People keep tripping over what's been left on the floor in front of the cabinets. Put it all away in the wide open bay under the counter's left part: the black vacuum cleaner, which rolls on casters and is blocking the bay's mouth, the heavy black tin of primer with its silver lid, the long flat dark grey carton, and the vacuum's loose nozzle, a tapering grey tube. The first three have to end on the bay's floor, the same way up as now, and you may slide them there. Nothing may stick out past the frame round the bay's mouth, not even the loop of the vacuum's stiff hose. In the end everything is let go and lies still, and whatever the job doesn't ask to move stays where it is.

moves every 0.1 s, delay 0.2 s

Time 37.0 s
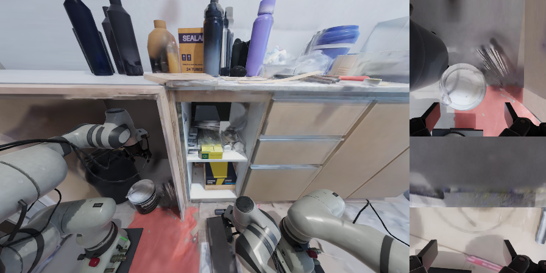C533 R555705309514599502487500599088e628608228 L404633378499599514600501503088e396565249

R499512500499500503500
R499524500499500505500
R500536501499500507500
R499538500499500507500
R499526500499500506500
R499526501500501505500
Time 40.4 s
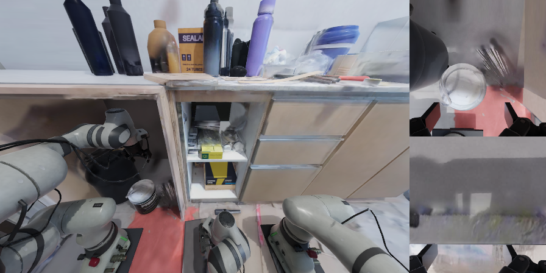C533 R512732302484599498491500600088e600621226 L404633378499599514600501503088e396565249

R476499496
R475499496500501502500
R473499496e483496505
R473499496e481494506
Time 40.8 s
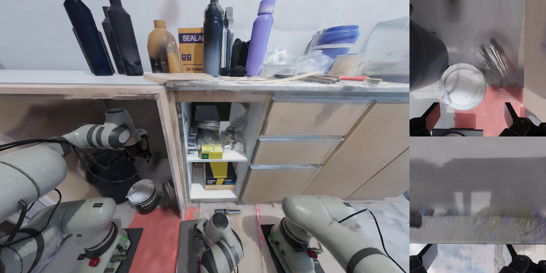C533 R504732301483599499493500600088e595621228 L404633378499599514600501503088e396565249

R471499496
R469499496
R467499497500501502500
R466499497
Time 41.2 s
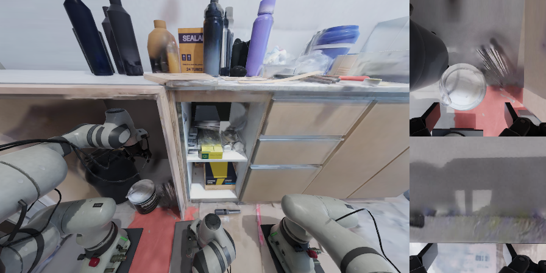C533 R494732300482598498493501600088e588621230 L404633378499599514600501503088e396565249

R466499498500502501500e477497510
R465498498e475495512
R464498498
R464498498
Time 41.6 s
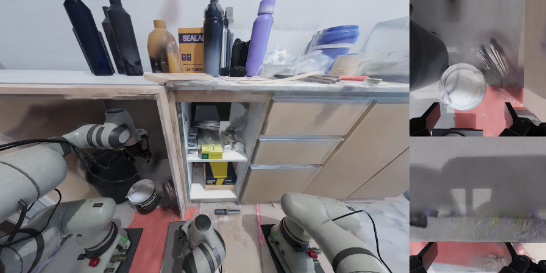C533 R483732300482598499495500600088e581623233 L404633378499599514600501503088e396565249

R466499498
R467499497501501501500e480499512
R476499497e485493510
R478498498
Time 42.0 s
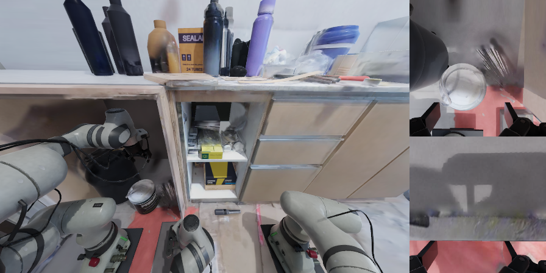C533 R471732299482598499495500600088e573623237 L404633378499599514600501503088e396565249

R480497498
R479498497500501501500
R480498497
R484498498e490494508
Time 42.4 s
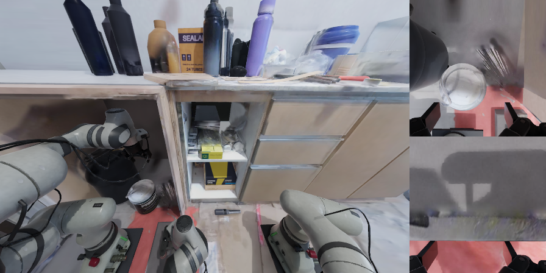C533 R464732299482598499496500600088e568622240 L404633378499599514600501503088e396565249

R487498499e491493507
R486498498
R485498498
R486499498
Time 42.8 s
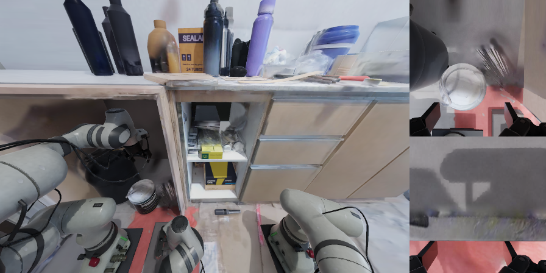C533 R461732299483599499496500600088e565622243 L404633378499599514600501503088e396565249

R486499498500501502500
R489499498e494495505
R492498498e496494504
R494498498
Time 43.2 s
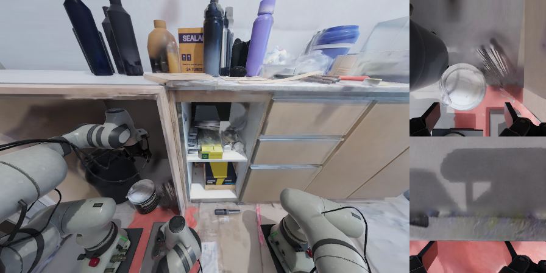C533 R458732299482598499497500600088e564622244 L404633378499599514600501503088e396565249

R494498498
R494498498
R494498498
R494498498
R494498498
R494498498
R494498498
R494498498
R494498498
R494498498
R494498498
R494498498
R494498498
R494498498
R494498498
R497488493500505501500
R500479488500509500500
R503466479500514499500
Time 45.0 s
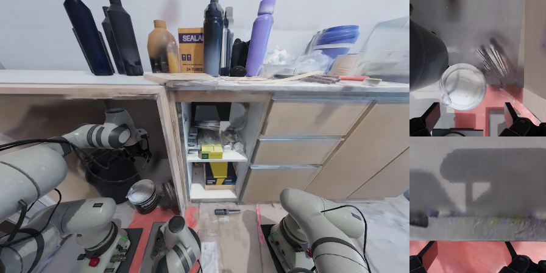C533 R457732299482598499498500600088e564620244 L404633378499599514600501503088e396565249

R507462475499517498500
R505475478500518498500
R498486480500518499500
R492497482499519499500
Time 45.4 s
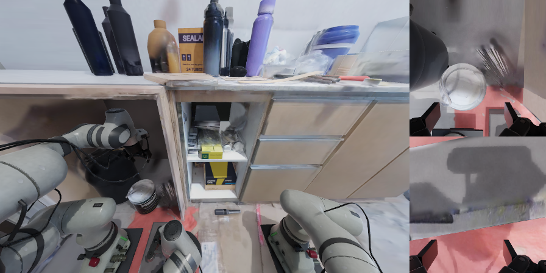C533 R458720291484599502519501598088e569615241 L404633378499599514600501503088e396565249

R488499483499519499500
R487499483499518499500
R487500482500518499500
R488500482500518499500
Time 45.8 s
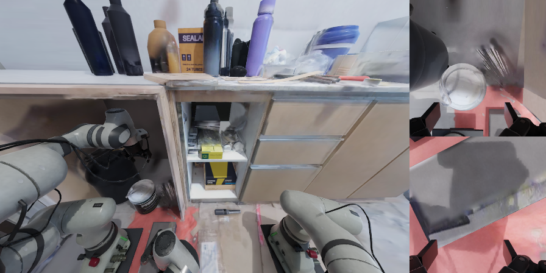C533 R455718284487599505545501589088e570616240 L404633378499599514600501503088e396565249

R488499482500519499500
R487499482499519500500
R487499482499518500500
R487499482499518499500
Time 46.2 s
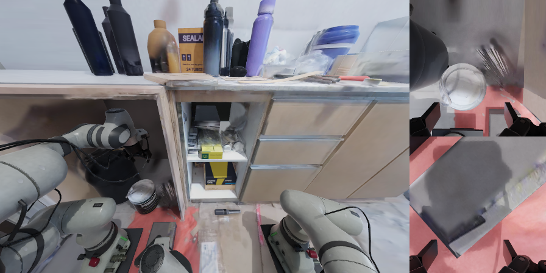C533 R451718277490599508567501574088e568619240 L404633378499599514600501503088e396565249

R487499482499519499500
R486498482499519499500
R487499482500518500500e488499509
R488499481500518500500e488498510
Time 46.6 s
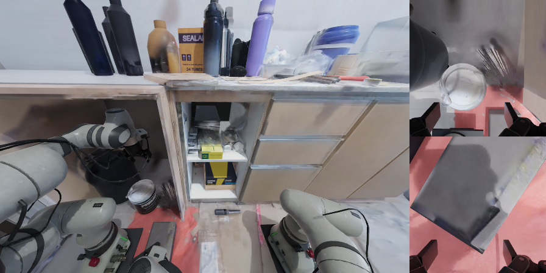C533 R446718270493599509585501553088e565622243 L404633378499599514600501503088e396565249

R487499480499518500500
R491498488499511500500
R492499491499509499500
R492499490499511500500
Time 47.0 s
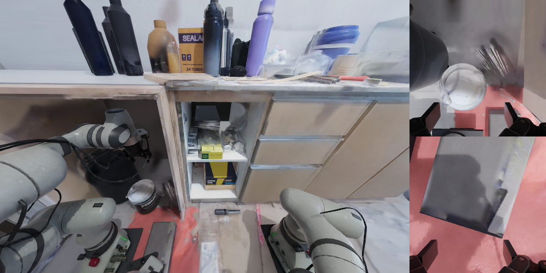C533 R442718263496599510595501531088e561622246 L404633378499599514600501503088e396565249

R491498486499511500500
R493499492500507500500
R496499494500505500500
R495498493500506500500e494494506
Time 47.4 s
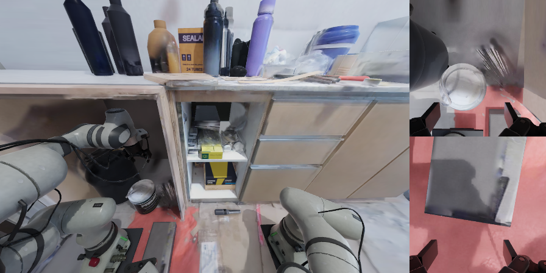C533 R440718259498600509599500517088e558624249 L404633378499599514600501503088e396565249

R494498491500507500500e493494507
R493498491499507501500
R493498493499507501500
R496499492499505500500
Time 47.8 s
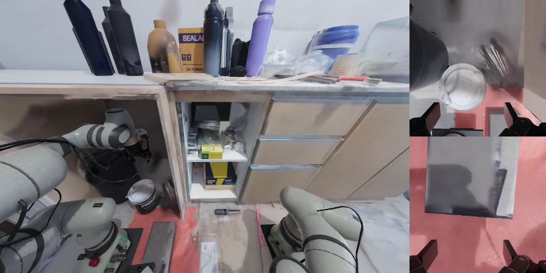C533 R439718257500600510600500508088e556623251 L404633378499599514600501503088e396565249

R497499493
R497498498
R498498499
R499498498
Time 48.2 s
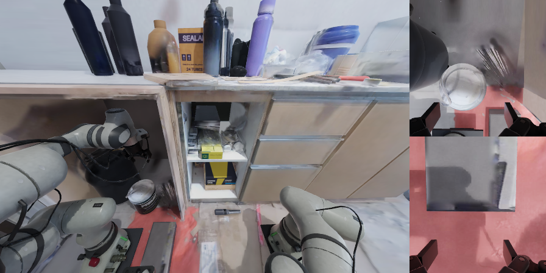C533 R437719256500600509600499503088e555624252 L404633378499599514600501503088e396565249

R499498498
R499499498
R499498498
R499498498
R499498498
R499498498
R499498498
R499498498
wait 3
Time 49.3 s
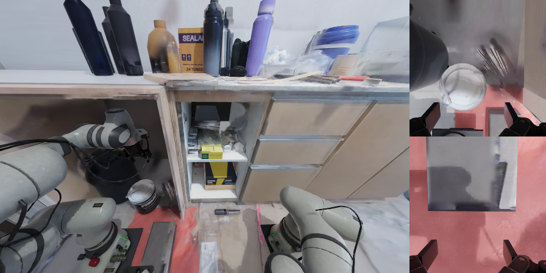C533 R437718255500600509600500503088e555624253 L404633378499599514600501503088e396565249

hold
R500507501
R499516503501500500500
R498529506502500501500
R497537507502501501500
R498535506502501500500
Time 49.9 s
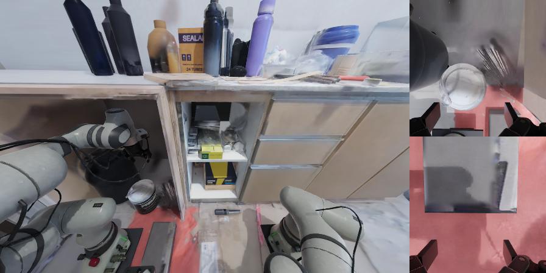C533 R437722256500600510600500503088e555626253 L404633378499599514600501503088e396565249

R497529507
R496518509502500500500e492504511
R497512512e493498508
R498506513502500500500
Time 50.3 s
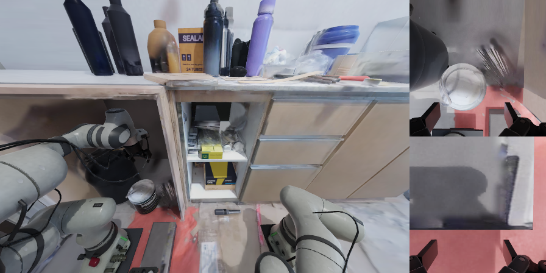C533 R437735260500599513600500502088e553633255 L404633378499599514600501503088e396565249

R500504514502500500500
R500505519504499500500
R500504526505500500500
R499503537506500500500e495496506
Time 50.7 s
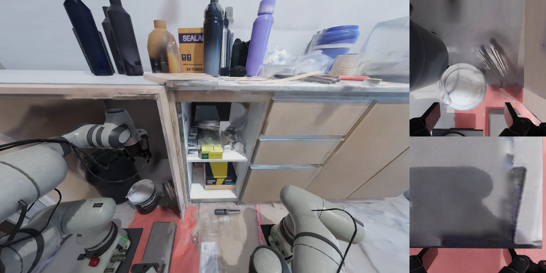C533 R437738263499599515600500502088e551632258 L404633378499599514600501503088e396565249

R498501541506500500500e494494507
R498499539506500500500
R499500536506500500500
R499501536506499500500
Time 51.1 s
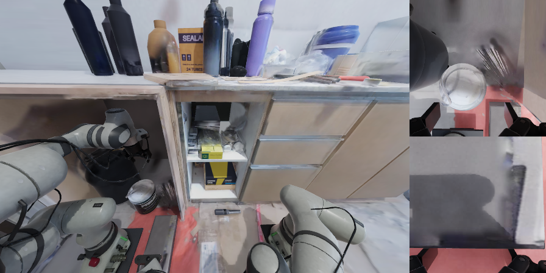C533 R436739275499598521600500502088e550632259 L404633378499599514600501503088e396565249

R498503538507499500500
R498502540507500500500
R497502539506500500500e493499510
R498500538506500500500e493496510
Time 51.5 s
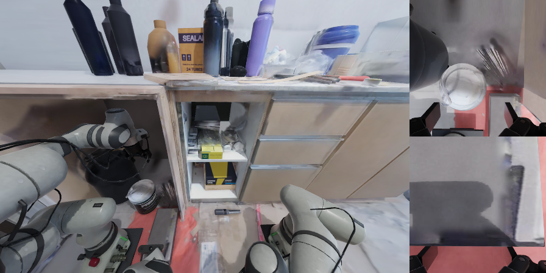C533 R436739287499596528600500502088e549632260 L404633378499599514600501503088e396565249

R498498538506500500500
R499498537506500500500
R499499535506500500500
R498499536507500500500
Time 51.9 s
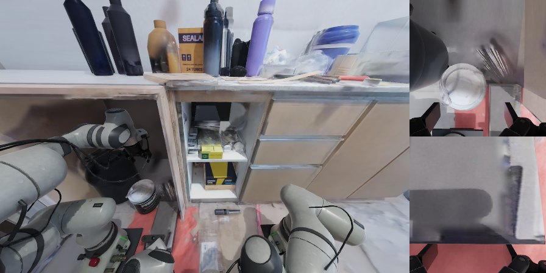C533 R436739300499594535600500502088e547632263 L404633378499599514600501503088e396565249

R498500539507500500500
R498499539506500500500e493498512
R496497555509499501500e491500515
R496502559507500500500
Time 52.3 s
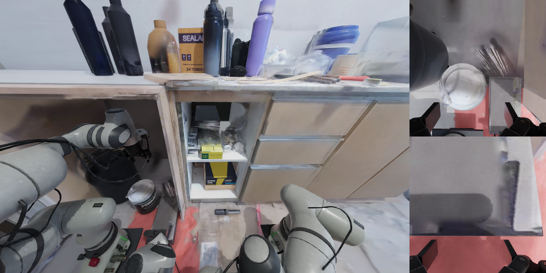C533 R436740307499592540600500502088e547634264 L404633378499599514600501503088e396565249

R495497565510499500500e490504519
R495502571508500501500e486503526
R496502544505500500500
R498500523505500500500
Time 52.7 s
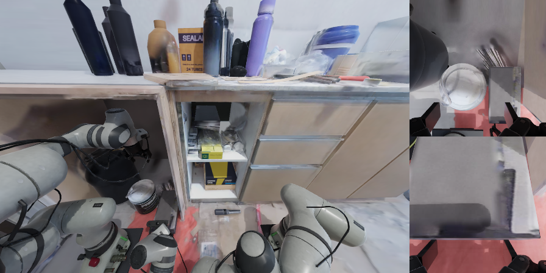C533 R435740326499587549600500502088e545635267 L404633378499599514600501503088e396565249

R500502528506500500500
R499502539507500500500
R499500542506500500500e492501518
R498500527504500500500e493497516
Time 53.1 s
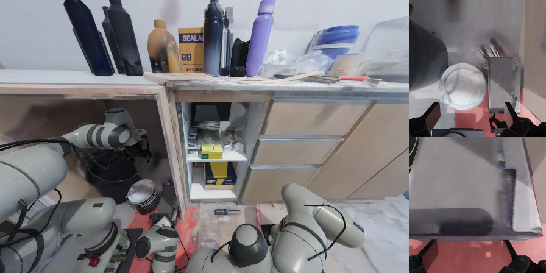C533 R435740336498584554600500503088e543637273 L404633378499599514600501503088e396565249

R498498518502500500500
R499498517503500500500
R499498521504500500500
R499499522504500500500
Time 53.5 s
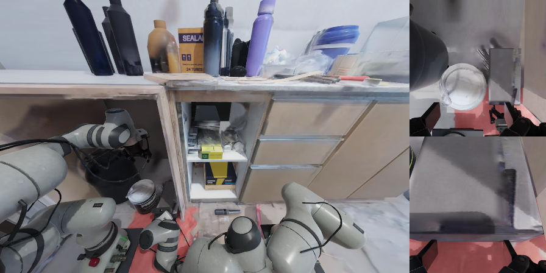C533 R434740345498582558600500503088e541637277 L404633378499599514600501503088e396565249

R499498515e496495510
R499498512e496493509
R499497511
R499497514502500500500
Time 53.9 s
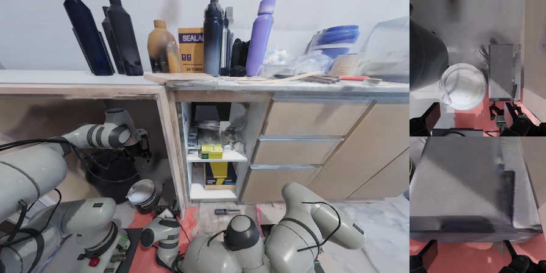C533 R434740350498580560600500503088e540637279 L404633378499599514600501503088e396565249

R500498514
R500498514503500500500
R500498512e497495508
R500498510e497494508
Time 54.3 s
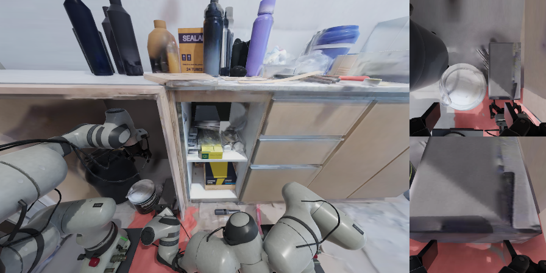C533 R434740352498579561600500503088e539636281 L404633378499599514600501503088e396565249

R500499508
R500498507
R500498506
R500500500500500500500
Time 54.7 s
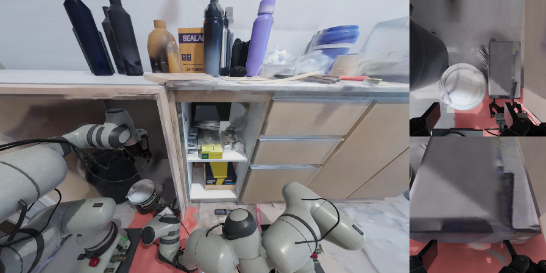C533 R434739353498579562600500503088e539634282 L404633378499599514600501503088e396565249

hold
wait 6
R501494489
R502489478500501499500
R504483467500502499500
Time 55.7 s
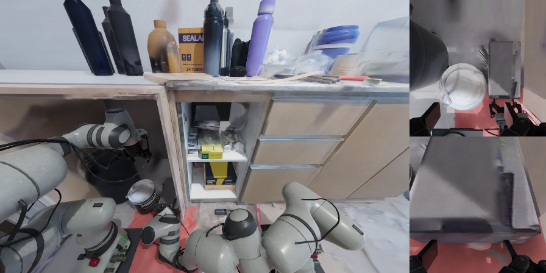C533 R434739353498579562600500503088e539634281 L404633378499599514600501503088e396565249

R506482466500503499500
R505485474
R506486475500503499500
R506485472500503499500
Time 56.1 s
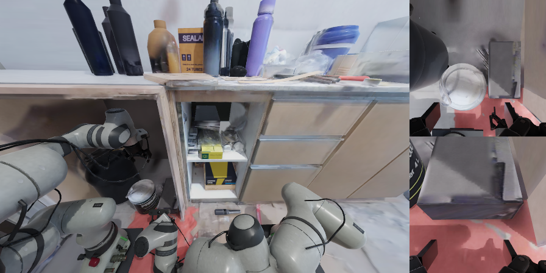C533 R435733340500579561600499501088e541630275 L404633378499599514600501503088e396565249

R506485472500503499500
R510486473500504501500
R515487475500506501500
R516486473499506501500
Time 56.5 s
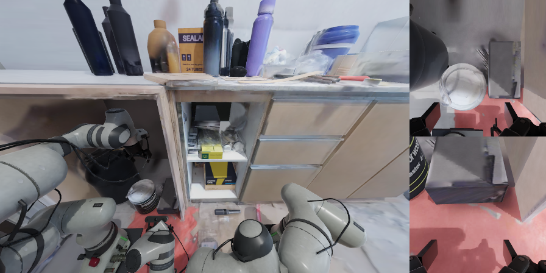C533 R437728329503579561600499497088e544625269 L404633378499599514600501503088e396565249

R519486471498507502500
R522488475498509503500
R525489476498510503500
R517491483499506502500
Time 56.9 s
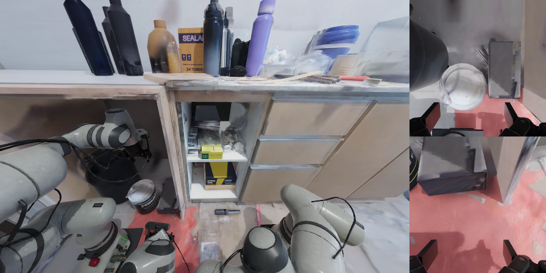C533 R443722317506581559599502488088e548619262 L404633378499599514600501503088e396565249

R521491488500508502500
R528493492500512504500
R529492489500511503500
R531491493501512504500
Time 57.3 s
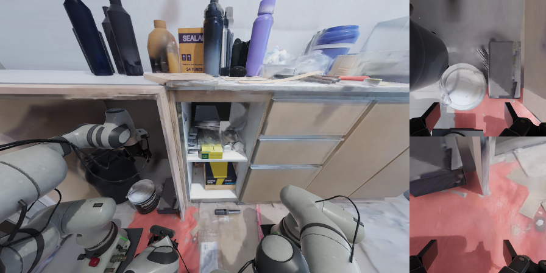C533 R451719311510582556597506475088e553614256 L404633378499599514600501503088e396565249

R534494502502515504500
R525497505502511502500e513499487
R526495502502511503500e515500486
R531494501502514504500
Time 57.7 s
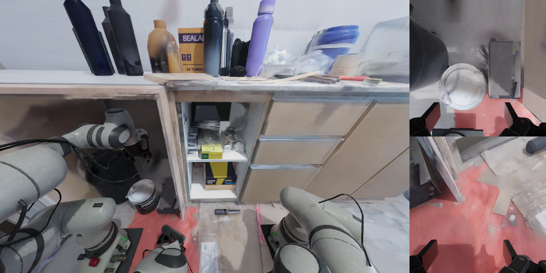C533 R464716309516582555590511458088e560609250 L404633378499599514600501503088e396565249

R527496504502511503500
R526496503502511503500
R529496504502514504500
R527496504501511502500
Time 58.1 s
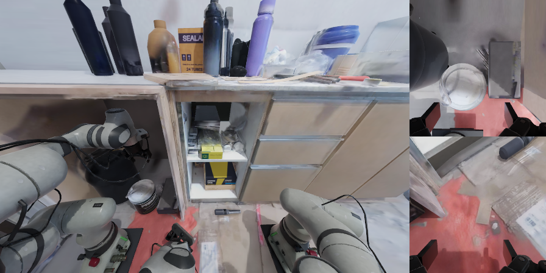C533 R474715310521581554581517443088e566608245 L404633378499599514600501503088e396565249

R526495504501510502500
R529496507502513502500e512501491
R528498509502511501500e511503492
R526498509502511501500
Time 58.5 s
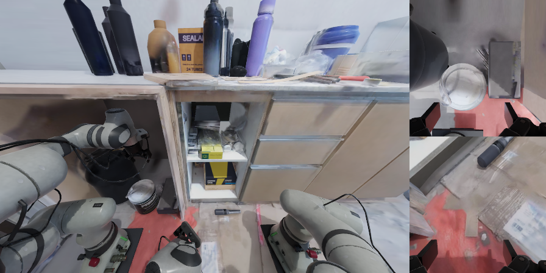C533 R485713312528581552568521430088e570606242 L404633378499599514600501503088e396565249

R529499511502513501500
R528499516501512500500
R527499515501511500490
R529500514502512500490
